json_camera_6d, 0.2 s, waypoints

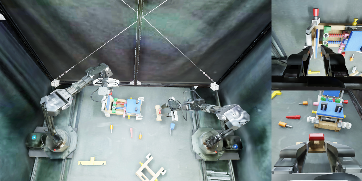R 159 140 1214, -89 22 40, -6 -93 37, 30. L -177 9 1181, -4 64 77, 100 8 -1, 18. Camera 1236, 3 -44 -90
{"right": {"position": [0.159, 0.140, 1.214], "rotation": [-0.452, -0.309, -0.837, -0.062, -0.925, 0.375], "gripper": 0.030}, "left": {"position": [-0.177, 0.009, 1.181], "rotation": [0.067, -0.763, 0.642, 0.997, 0.078, -0.012], "gripper": 0.018}}

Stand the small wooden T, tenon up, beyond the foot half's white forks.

{"right": {"position": [0.169, 0.136, 1.228], "rotation": [-0.456, -0.346, -0.820, -0.016, -0.918, 0.397], "gripper": 0.016}, "left": {"position": [-0.177, 0.010, 1.182], "rotation": [0.065, -0.760, 0.647, 0.997, 0.081, -0.005], "gripper": 0.018}}
